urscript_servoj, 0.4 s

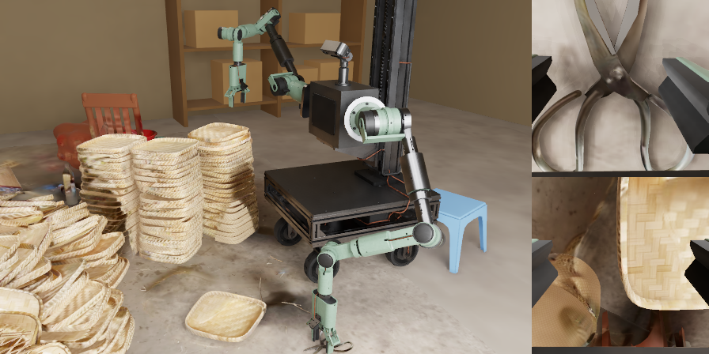R joints 91 37 -66 -111 136 93 -76, 250 -501 644, 0 -12 -99, 85 53 -6, 74. L joints 90 61 -54 -89 -32 65 -57, 273 528 15, 0 0 -100, 23 -97 0, 62. Camera 895 1678 1094, -32 -88 -34, -94 34 0
servoj([1.5832, 0.6498, -1.1551, -1.9420, 2.3811, 1.6159, -1.3346]) # right
rq_move(4) # right
servoj([1.5726, 1.0635, -0.9391, -1.5593, -0.5660, 1.1348, -0.9882]) # left
rq_move(44) # left

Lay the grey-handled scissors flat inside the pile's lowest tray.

servoj([1.5813, 0.6504, -1.1560, -1.9475, 2.3802, 1.6151, -1.3336]) # right
rq_move(0) # right
servoj([1.5634, 1.0649, -0.9386, -1.5392, -0.5820, 1.1252, -0.9711]) # left
rq_move(38) # left
